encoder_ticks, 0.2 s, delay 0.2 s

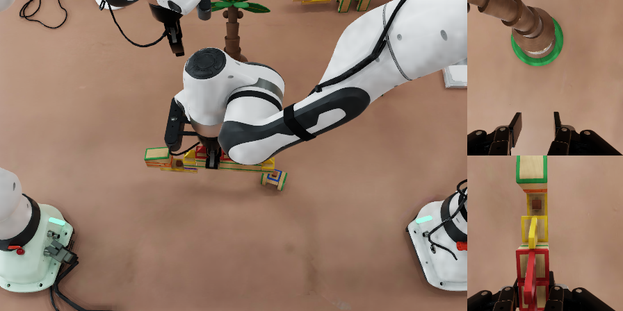R joints 49 21 27 -114 -7 132 -5, 143 55 160, -6 2 -100, 100 -7 -6, 32. L joints -11 3 -33 -120 2 123 34, 401 147 261, -2 -3 -100, -98 -19 2, 42. Camera -236 -6 1048, 40 2 -92, 0 -100 -2
2606,2285,2360,750,1963,3546,1986,32,1924,2080,1668,678,2071,3453,2434,42

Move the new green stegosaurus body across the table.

2500,2200,2377,623,2013,3624,1720,0,1918,2100,1668,706,2106,3430,2399,42
